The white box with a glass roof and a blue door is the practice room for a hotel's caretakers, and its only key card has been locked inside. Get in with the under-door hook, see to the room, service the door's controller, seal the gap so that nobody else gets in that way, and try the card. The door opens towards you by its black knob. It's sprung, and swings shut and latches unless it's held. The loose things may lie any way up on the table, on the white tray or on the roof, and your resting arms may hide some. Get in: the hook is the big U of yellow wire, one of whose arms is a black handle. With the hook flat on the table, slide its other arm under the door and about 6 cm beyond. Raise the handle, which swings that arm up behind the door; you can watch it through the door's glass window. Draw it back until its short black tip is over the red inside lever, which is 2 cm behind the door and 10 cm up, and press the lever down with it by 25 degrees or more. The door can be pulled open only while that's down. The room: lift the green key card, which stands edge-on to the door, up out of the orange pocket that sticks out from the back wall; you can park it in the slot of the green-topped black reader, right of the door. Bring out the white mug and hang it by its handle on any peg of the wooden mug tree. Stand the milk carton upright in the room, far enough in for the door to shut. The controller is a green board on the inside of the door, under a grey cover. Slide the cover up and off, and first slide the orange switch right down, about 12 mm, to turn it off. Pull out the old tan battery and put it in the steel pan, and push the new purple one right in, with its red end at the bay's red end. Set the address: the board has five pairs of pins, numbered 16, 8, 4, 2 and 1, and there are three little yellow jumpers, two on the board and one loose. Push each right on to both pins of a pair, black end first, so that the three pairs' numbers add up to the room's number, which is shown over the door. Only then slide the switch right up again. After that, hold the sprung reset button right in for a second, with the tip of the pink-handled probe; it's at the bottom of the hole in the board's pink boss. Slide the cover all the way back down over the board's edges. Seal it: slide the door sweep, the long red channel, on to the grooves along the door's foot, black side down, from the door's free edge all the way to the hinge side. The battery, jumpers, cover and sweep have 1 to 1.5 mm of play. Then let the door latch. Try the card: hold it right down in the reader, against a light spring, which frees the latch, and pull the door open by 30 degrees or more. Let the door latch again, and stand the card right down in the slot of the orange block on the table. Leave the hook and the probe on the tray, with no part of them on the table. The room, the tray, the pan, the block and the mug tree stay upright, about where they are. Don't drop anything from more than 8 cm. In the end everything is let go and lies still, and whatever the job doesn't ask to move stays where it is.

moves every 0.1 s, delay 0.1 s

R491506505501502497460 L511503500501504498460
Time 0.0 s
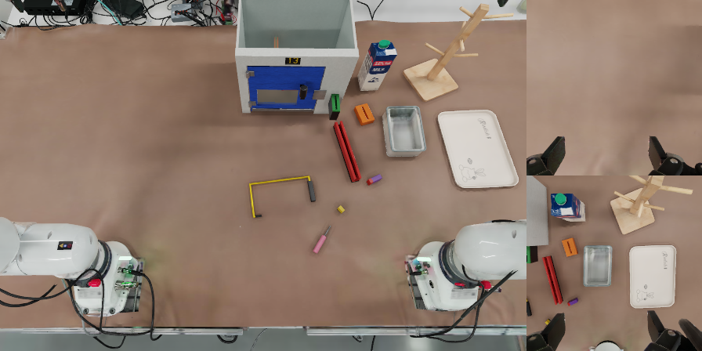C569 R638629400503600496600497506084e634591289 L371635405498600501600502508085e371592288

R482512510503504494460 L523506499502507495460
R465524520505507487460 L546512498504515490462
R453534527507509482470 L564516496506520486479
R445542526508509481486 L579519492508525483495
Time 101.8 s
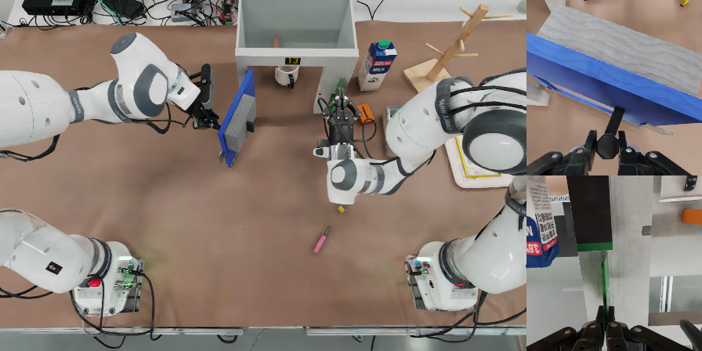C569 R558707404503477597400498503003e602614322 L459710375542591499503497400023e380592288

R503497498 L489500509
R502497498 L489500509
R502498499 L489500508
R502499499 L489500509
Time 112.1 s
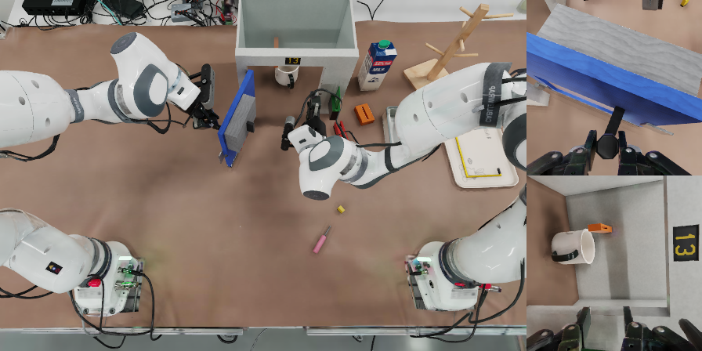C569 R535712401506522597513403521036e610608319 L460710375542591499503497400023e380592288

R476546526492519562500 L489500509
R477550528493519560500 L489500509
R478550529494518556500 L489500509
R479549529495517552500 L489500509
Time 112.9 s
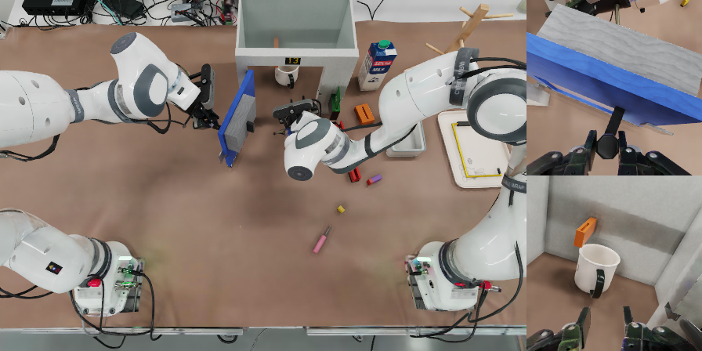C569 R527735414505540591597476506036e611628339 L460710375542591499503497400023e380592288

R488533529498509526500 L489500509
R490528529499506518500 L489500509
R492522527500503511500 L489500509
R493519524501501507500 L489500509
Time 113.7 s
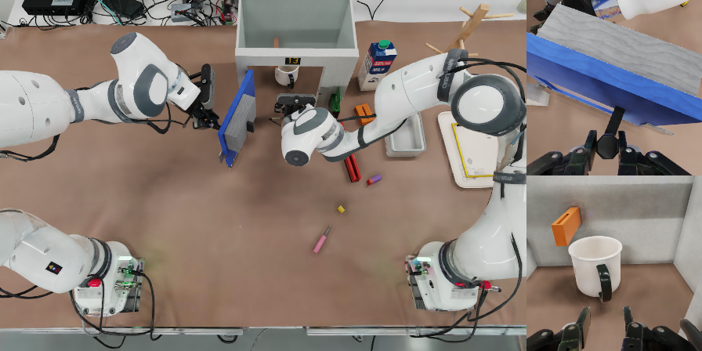C569 R525744425503544590600498497036e613639346 L460710375542591499503497400023e380592288

R496510506 L489500509
R496509505 L489500509
R496509504 L489500509
R496508504 L489500509
R496508504 L489500509
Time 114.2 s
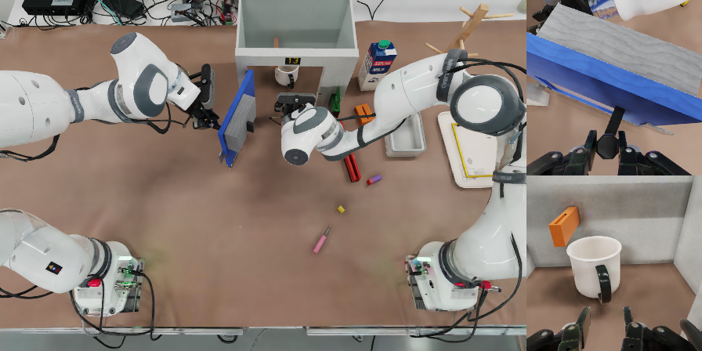C569 R525744425504544590600498497036e613640346 L460710375542591499503497400023e380592288

R497508504 L489500509
R498507504 L489500509
R498506504 L489500509
R498505503 L489500509
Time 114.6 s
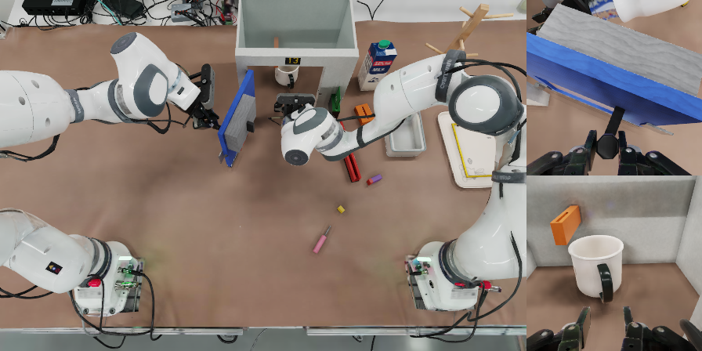C569 R524745426503543590600499498036e613641347 L460710375542591499503497400023e380592288

R498504502 L489500509
R498501500 L489500508
L489500509
R500497500 L489500509
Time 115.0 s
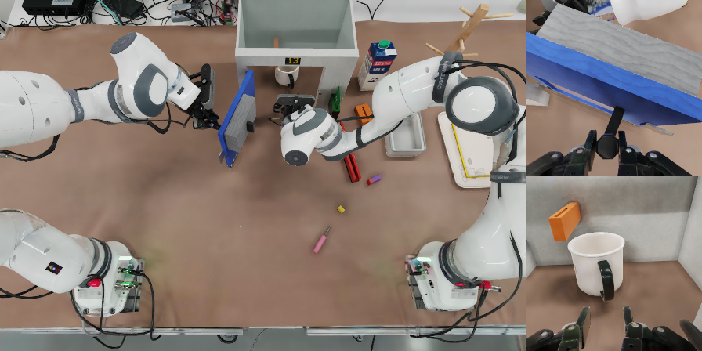C569 R524747426502543590600500498036e613643348 L460710375542591499503497400023e380592288

R501497500 L489500509
R501497500 L489500509
R501497500 L489500509
R501497499 L489500509
R501497499 L489500509
R501497499 L489500509
R501500507 L489500509
R501503514 L489500509
R500506521 L489500509
R499510524500499500500 L489500509
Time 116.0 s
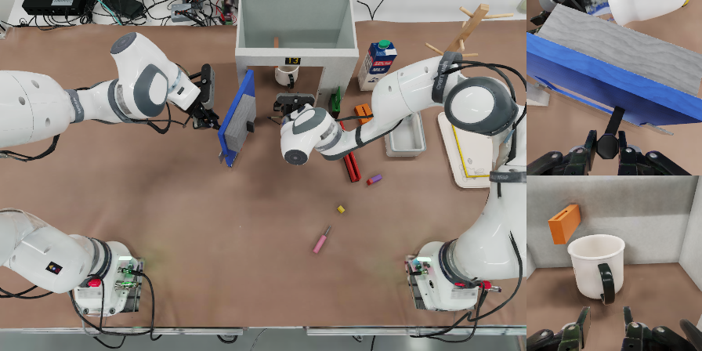C569 R524747428503542591600500497036e612643348 L460710375542591499503497400023e380592288

R497514525 L489500509
R497515525 L489500508
R497514523 L489500509
R496513521 L489500509
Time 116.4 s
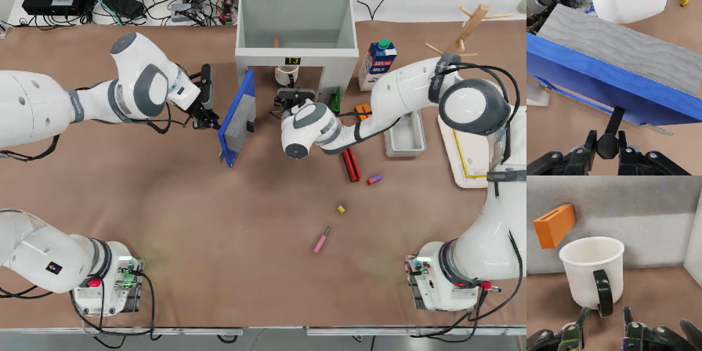C569 R524750436502541591600501497036e612647349 L460710375542591499503497400023e380592288

R495511517 L489500508
R495509515 L489500509
R495508512 L489500509
R496506510 L489500508
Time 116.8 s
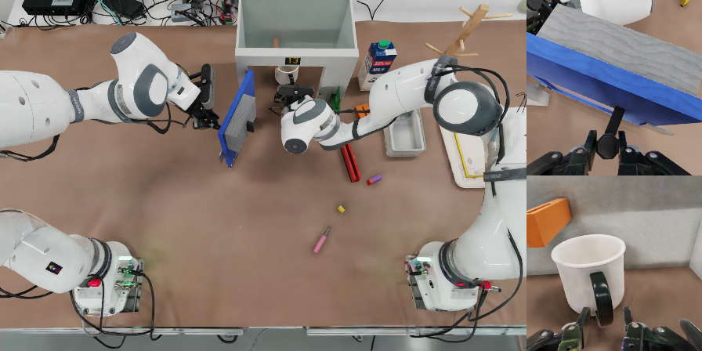C569 R524752441502541591600501497036e612651350 L460710375542591499503497400023e380592288

R497505507 L489500508
R497503504 L489500508
R497502502 L489500509
R497502501499498498500 L489500509
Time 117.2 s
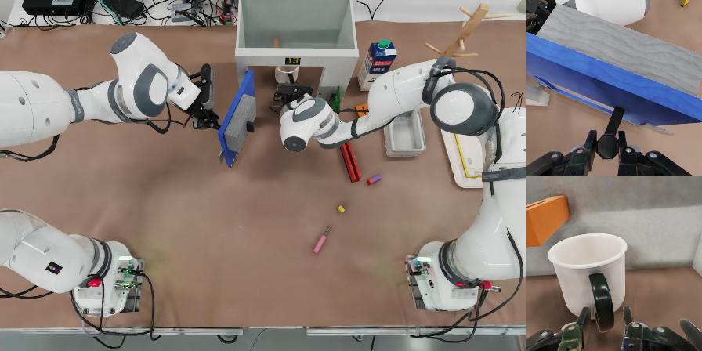C569 R524753442503541591600501497036e611653350 L460710375542591499503497400023e380592288

R497502501499498498500 L489500509
R498502501 L489500509
R498502501 L489500509
R499501501 L489500509
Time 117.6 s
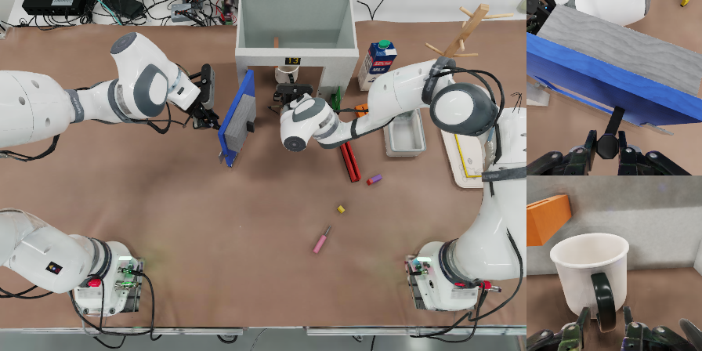C569 R524753442502541591600501497036e611653350 L460710375542591499503497400023e380592288

R499501501 L489500509
L489500508
L489500509
L489500509
L489500509
L489500509
L489500509
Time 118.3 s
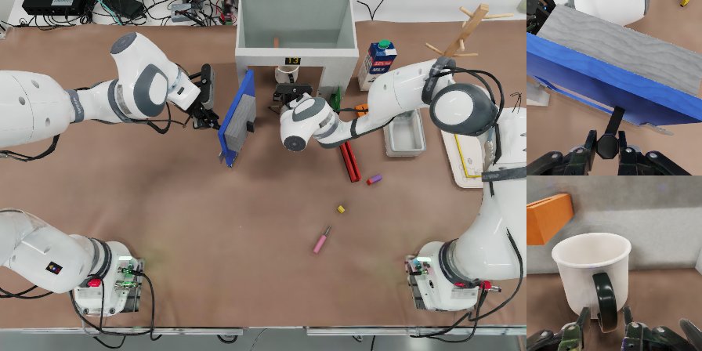C569 R523753443502542591600500498036e611653351 L460710375542591499503497400023e380592288

L489500509
L489500509
R500501500499500501464 L489500509
R500500500499500501464 L489500509
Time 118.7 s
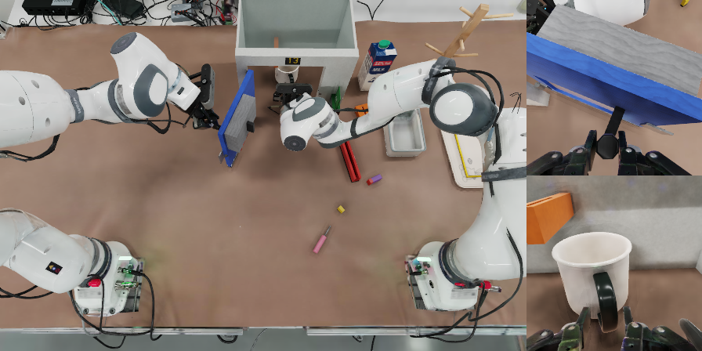C569 R523754443502542591600499499036e611653351 L460710375542591499503497400023e380592288

R501500500499500500465 L489500509
R501500500500500500481 L489500509
R502501500500501500481 L489500509
R502501500500500500481 L489500509
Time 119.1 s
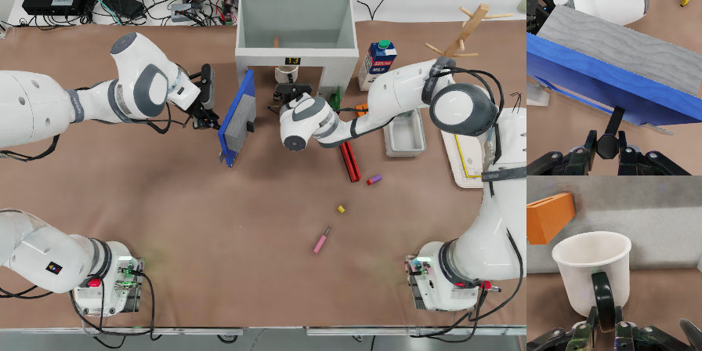C569 R523753443501542591600500499019e611653351 L460710375542591499503497400023e380592288

R502501500 L489500509
R502501500 L489500509
R502501500 L489500509
R502501500 L489500509
R502495494 L489500509
R502490488 L489500509
R502489473 L489500509
R503490458 L489500509
R506491445500501500483 L489500509
R508490437500502500483 L489500509
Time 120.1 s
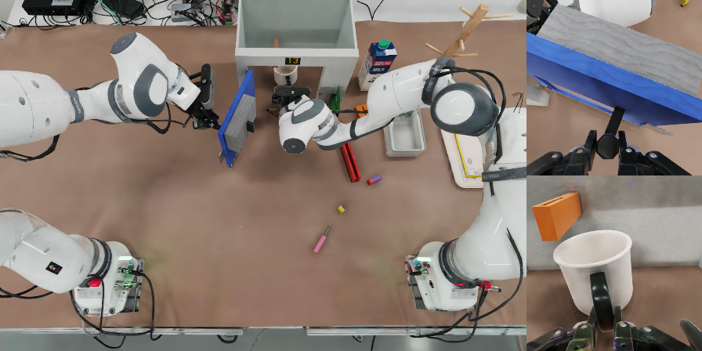C569 R521753438500542591600500500017e611652350 L460710375542591499503497400023e380592288

R510487433500502500483 L489500509
R512483432 L489500509
R514478429 L489500509
R515473427 L489500509
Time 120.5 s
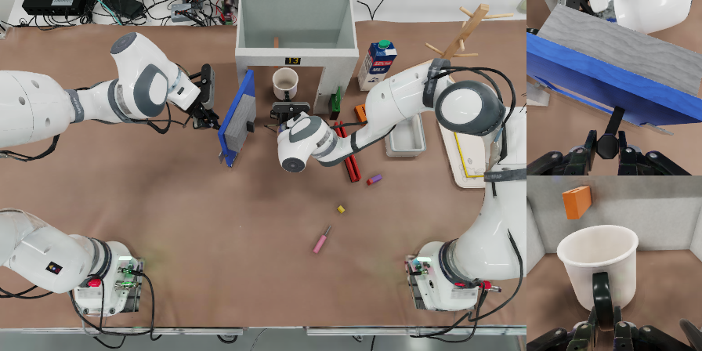C569 R519754422499543590600500501017e611648349 L460710375542591499503497400023e380592288

R519468428501503498490 L489500509
R522463429502504497490 L489500509
R533458430502506491490 L489500509
R543454431503508486490 L489500508
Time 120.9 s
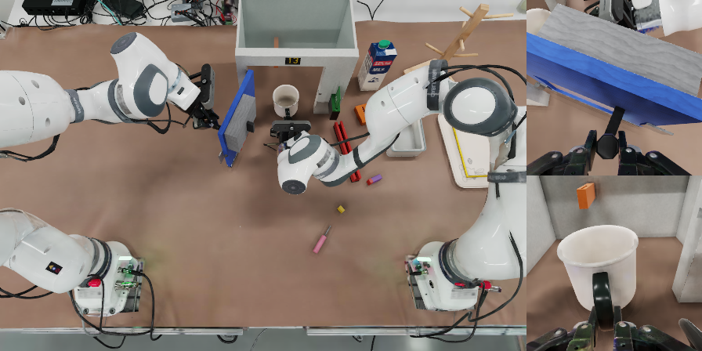C569 R520751401501546589600498500017e610642346 L460710375542591499503497400023e380592288

R556449429503510479490 L489500509
R564446429502510473490 L489500509
R568443429502510469490 L489500509
R569442430502510468490 L489500509
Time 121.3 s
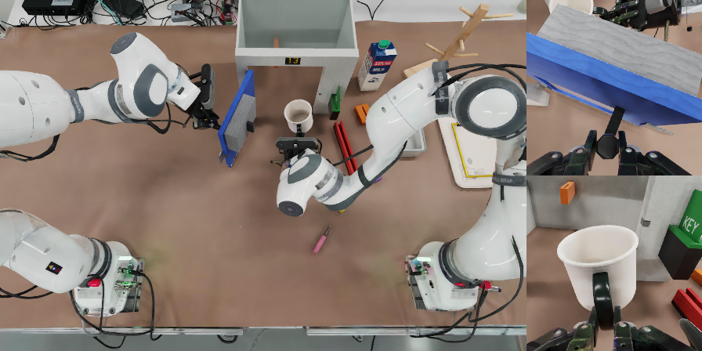C569 R532743380518548586597480490017e608633341 L460710375542591499503497400023e380592288

R570442431502510467490 L489500509
R569443431502510467490 L489500509
R568443433502510468490 L489500509
R567443435502510468490 L489500509
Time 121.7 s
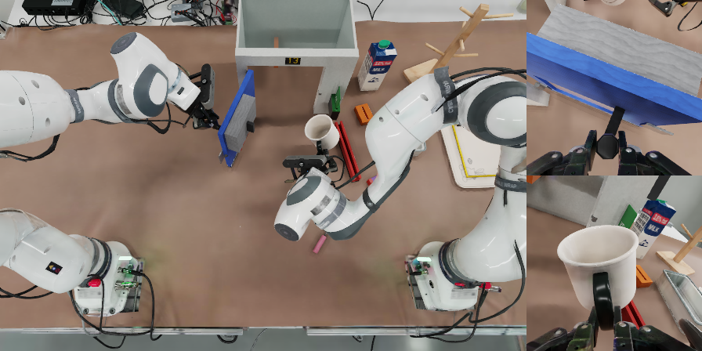C569 R549732359542543580585451482017e604626334 L460710375542591499503497400023e380592288

R564441445503510471490 L489500509
R561440454503511474490 L489500509
R556437470504512480490 L489500508
R553435483504513485490 L489500509
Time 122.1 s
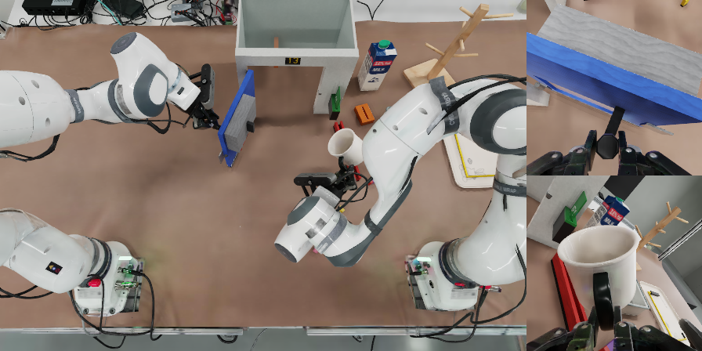C569 R565722342560532573567430475017e600622330 L460710375542591499503497400023e380592288

R548432500506513492490 L489500509
R547431512506514496490 L489500509
R543432525508514501490 L489500509
R540435531509515503490 L489500508
